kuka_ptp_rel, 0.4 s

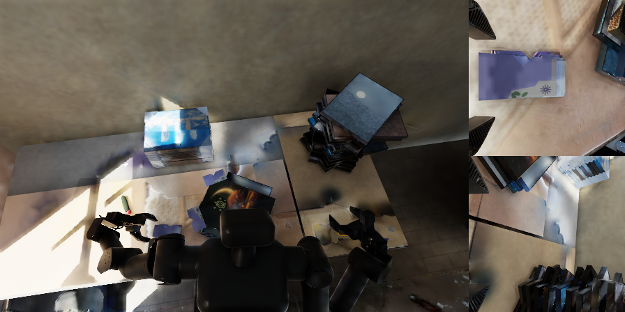R joints 34 -8 -60 -137 -4 41 75, 264 -450 306, 75 30 -59, 36 -93 -2, 103. L joints -4 44 7 -36 -20 -59 -83, 218 441 39, -6 -57 -82, -100 10 0, 94. Camera -101 36 1538, 46 -1 -89, 1 -100 1

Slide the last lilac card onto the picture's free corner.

L: PTP_REL {A1 0.69, A2 -0.20, A3 0.80, A4 -1.03, A5 -0.04, A6 0.40, A7 -0.38}
L: GRIP(93.6)
